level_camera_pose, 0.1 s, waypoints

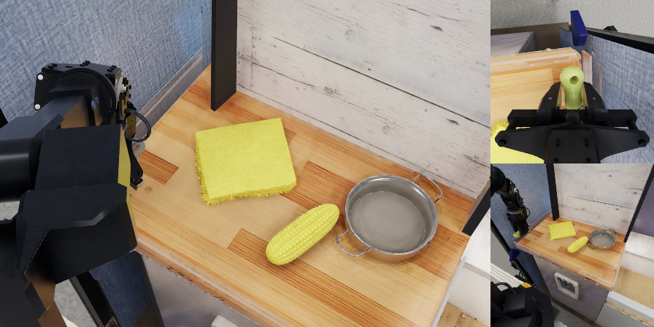R -154 529 362, -18 98 10, -79 -20 58, 21. Camera 588, 0 82 57, 100 0 0
R461632340482598510421480558021

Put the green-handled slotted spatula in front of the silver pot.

R463628340484598512422480559012
